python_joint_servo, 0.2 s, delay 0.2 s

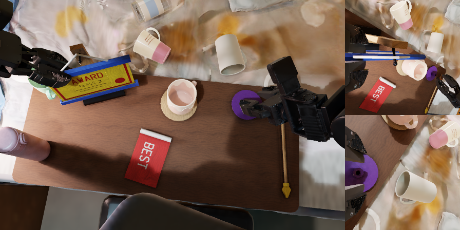R joints -31 -54 43 -114 -72 59 -19, 444 -178 145, 43 30 -85, 57 -82 0, 39. L joints 50 105 30 -98 64 13 -54, 414 311 275, 8 -67 -74, -91 -35 22, 13. Camera 164 24 925, 26 3 -97, 10 -99 0
right.servo_j([-0.542, -0.936, 0.752, -1.987, -1.260, 1.034, -0.324])
right.gripper.move(0.039)
left.servo_j([0.872, 1.833, 0.519, -1.705, 1.112, 0.233, -0.943])
left.gripper.move(0.013)

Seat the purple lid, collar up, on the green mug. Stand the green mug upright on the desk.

right.gripper.move(0.040)
left.servo_j([0.934, 1.877, 0.529, -1.647, 1.134, 0.177, -0.938])
left.gripper.move(0.000)
